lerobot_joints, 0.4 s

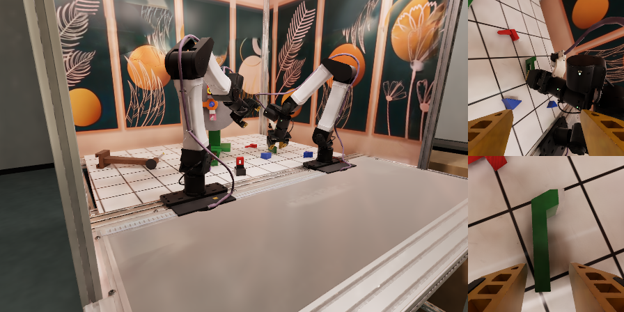R joints 23 75 30 -21 20 38, 264 -265 32, 48 -19 -86, -35 -94 1, 40. L joints -56 81 49 7 8 -57, 220 -73 201, 37 -82 -43, -30 -54 79, 65. Camera -667 608 328, 80 -54 -26, -55 -83 0
{"right_j1.pos": 22.9, "right_j2.pos": 75.1, "right_j3.pos": 29.7, "right_j4.pos": -20.6, "right_j5.pos": 20.2, "right_j6.pos": 37.5, "right_grip.pos": 43, "left_j1.pos": -56.5, "left_j2.pos": 81.5, "left_j3.pos": 49.2, "left_j4.pos": 6.9, "left_j5.pos": 8.4, "left_j6.pos": -57.2, "left_grip.pos": 69}

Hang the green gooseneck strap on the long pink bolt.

{"right_j1.pos": 22.5, "right_j2.pos": 76.0, "right_j3.pos": 29.1, "right_j4.pos": -18.7, "right_j5.pos": 18.0, "right_j6.pos": 35.6, "right_grip.pos": 42, "left_j1.pos": -56.5, "left_j2.pos": 81.5, "left_j3.pos": 49.2, "left_j4.pos": 6.8, "left_j5.pos": 8.4, "left_j6.pos": -57.2, "left_grip.pos": 71}
